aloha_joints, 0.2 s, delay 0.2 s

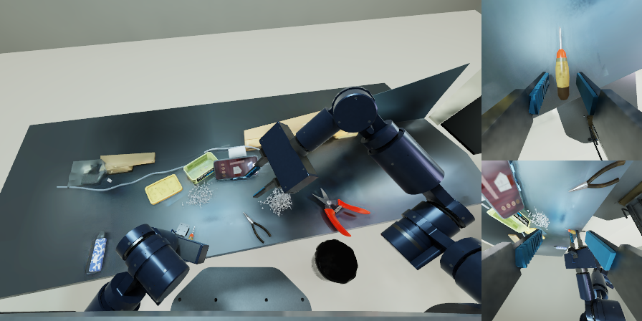R joints 144 -98 45 72 68 -91 -51, 437 -35 164, -21 61 -76, -94 -33 -1, 57. L joints -67 -111 155 -117 40 109 -25, 309 158 21, 19 -6 -98, -28 -96 0, 36. Torso joints 555. Base. Head 0 57. Camera 157 -1 720, 54 0 -84, 0 -100 0
[-1.164, -1.933, 2.713, -2.034, 0.706, 1.909, -0.443, 0.39, 2.516, -1.707, 0.793, 1.254, 1.181, -1.581, -0.887, 0.62, 0.555, 0.000, 0.000, 0.000, 0.000, 0.999]

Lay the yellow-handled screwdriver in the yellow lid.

[-1.160, -1.931, 2.699, -2.021, 0.701, 1.886, -0.441, 0.04, 2.516, -1.707, 0.793, 1.254, 1.181, -1.581, -0.887, 0.61, 0.555, 0.000, 0.000, 0.000, 0.000, 0.998]
